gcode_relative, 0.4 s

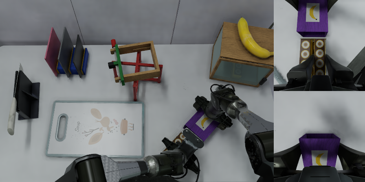R 337 -253 28, 6 -4 -100, -68 -73 -1, 90. L 197 -150 36, 31 -29 -90, -69 -73 -1, 34. Camera 5 4 999, 41 2 -91, 2 -100 -2

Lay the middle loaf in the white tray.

T1 G91 G1 X0.0 Y0.0 Z0.0 A0.0 B0.0 C0.0 S80.0
T2 G91 G1 X-0.5 Y-0.2 Z-0.3 A0.1 B0.0 C0.0 S41.4
